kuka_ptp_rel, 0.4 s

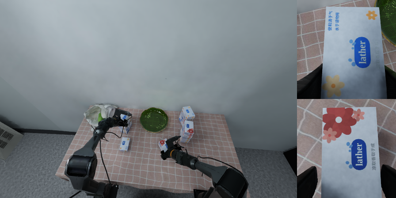R joints 44 90 -36 -40 14 54, 256 -90 60, 42 22 -88, 46 -89 0, 77. L joints 1 94 -61 -27 27 36, 412 249 161, 57 -17 -80, -29 -96 0, 59. Camera -43 29 962, 65 4 -76, 7 -100 1

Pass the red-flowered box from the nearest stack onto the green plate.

R: PTP_REL {A1 0.24, A2 -0.02, A3 0.05, A4 -1.25, A5 0.23, A6 1.62}
R: GRIP(13.2)
L: PTP_REL {A1 -0.23, A2 -0.04, A3 0.09, A4 0.57, A5 -0.45, A6 -0.82}
L: GRIP(78.5)
